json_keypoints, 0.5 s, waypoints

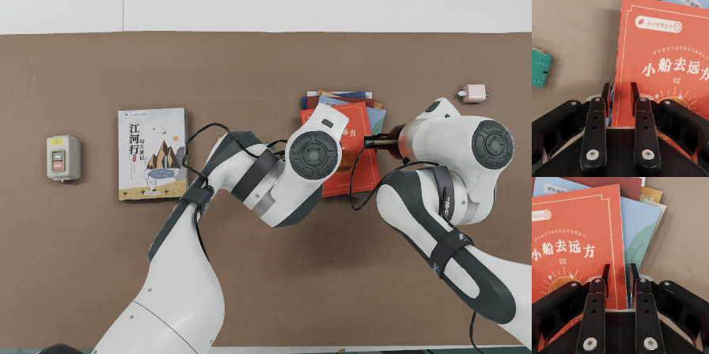R 629 -254 60, 24 18 -95, 6 -98 -17, 26. L 609 -97 60, 21 -11 -97, 22 -96 16, 26. Camera 455 11 861, 11 0 -99, -1 -100 0
{"right": {"points": [599.5, -275.7, 174.2, 627.2, -231.6, 63.7, 630.1, -276.8, 55.9]}, "left": {"points": [583.6, -83.0, 176.5, 614.1, -118.6, 63.7, 603.8, -74.5, 56.3]}}

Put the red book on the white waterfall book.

{"right": {"points": [601.1, -276.3, 172.0, 629.1, -231.5, 61.8, 632.3, -276.9, 53.8]}, "left": {"points": [583.9, -82.1, 174.5, 614.2, -118.7, 61.9, 603.7, -74.4, 54.2]}}
